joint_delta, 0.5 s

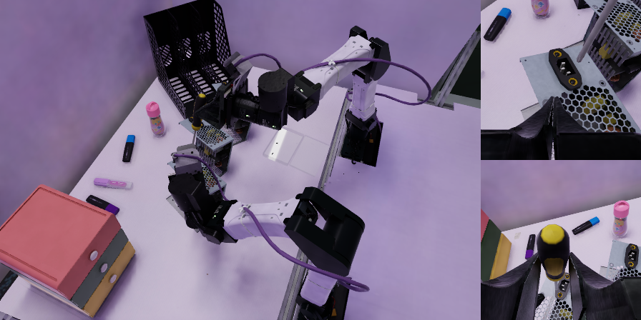R joints 59 107 98 3 63 20, 381 58 340, 100 -6 -4, -7 -96 -26, 26. L joints -8 91 48 27 44 11, 409 138 169, 60 -78 -20, -79 -61 0, 0. Camera 84 595 942, 21 -57 -80, -94 -35 0

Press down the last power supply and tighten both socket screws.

R519460574224399321474 L500500500500500500501
